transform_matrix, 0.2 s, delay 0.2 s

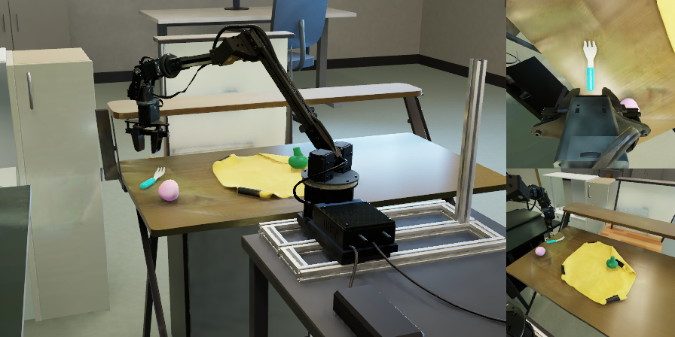R 377 243 86, 0 0 -100, -62 -79 0, 31. Camera -989 484 489, 90 -31 -31, -33 -94 0
matrix: 0.787 -0.617 0.000 0.377 -0.617 -0.787 0.001 0.243 -0.001 -0.001 -1.000 0.086; gripper: 0.031

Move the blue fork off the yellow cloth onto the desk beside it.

done
